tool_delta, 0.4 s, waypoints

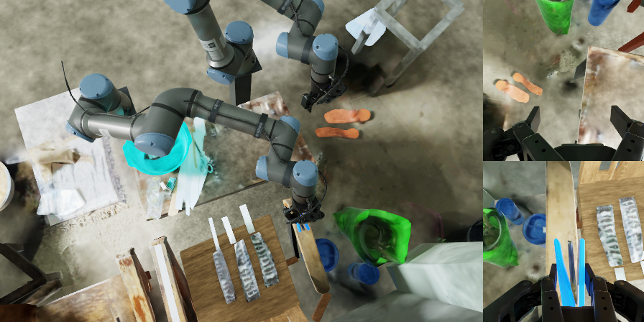R 221 1280 104, 9 92 -39, -97 -2 -25, 36. L 295 1200 528, 14 97 -21, -84 0 -54, 88. Camera 1427, 0 97 25, 100 0 0

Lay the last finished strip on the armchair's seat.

R500492521500500500499 L481467492500500499500
